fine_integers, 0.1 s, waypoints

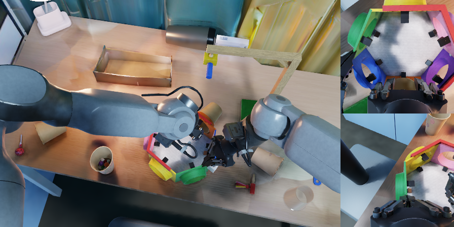R 411 -60 98, -22 41 -88, 87 49 1, 4. L 518 -8 90, 27 -15 -95, 51 86 1, 45. Camera 120 -13 1089, 40 7 -91, 18 -98 0
41134,-6042,9751,-13664,-23338,-3465,392,51821,-805,9008,7446,27392,-1081,4488

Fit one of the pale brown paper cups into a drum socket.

41132,-6040,9752,-13733,-23275,-3344,0,48558,998,13505,7487,27307,-1293,4404
